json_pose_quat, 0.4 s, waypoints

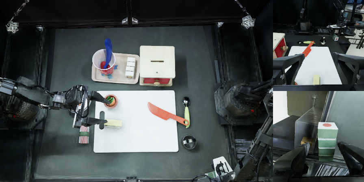R -310 -347 38, -3 1 -100, 97 25 -3, 64. L -66 90 202, -15 -95 -26, -99 13 12, 64. Camera -260 -16 1049, 30 -1 -95, -2 -100 0
{"right": {"position": [-0.310, -0.347, 0.038], "rotation": [0.015, -0.614, -0.789, 0.007], "gripper": 0.064}, "left": {"position": [-0.066, 0.090, 0.202], "rotation": [0.485, 0.552, -0.572, 0.365], "gripper": 0.064}}

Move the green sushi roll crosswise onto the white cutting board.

{"right": {"position": [-0.304, -0.349, 0.026], "rotation": [0.009, -0.619, -0.786, 0.003]}}
